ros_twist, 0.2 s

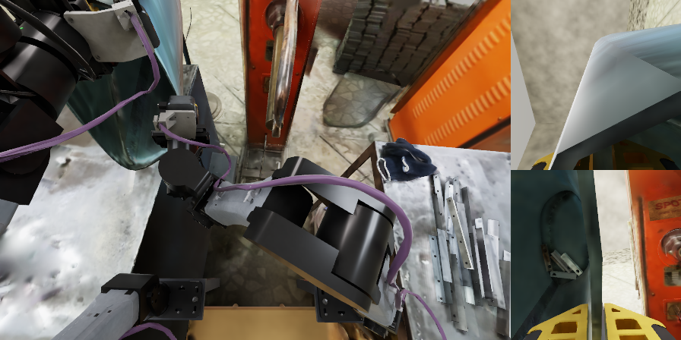R 369 162 225, 98 11 19, 14 -98 -17, 6. L 377 235 400, 99 7 -9, -8 -6 -99, 9. Camera 57 5 560, 43 1 -90, 1 -100 -1

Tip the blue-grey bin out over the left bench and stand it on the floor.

right_twist: {linear: {x: 0.015, y: 0.190, z: -0.047}, angular: {x: 0.13, y: -0.08, z: 0.01}}
right_gripper: {position: 0.000}
left_twist: {linear: {x: -0.022, y: 0.182, z: -0.022}, angular: {x: 0.11, y: -0.08, z: 0.19}}
left_gripper: {position: 0.000}
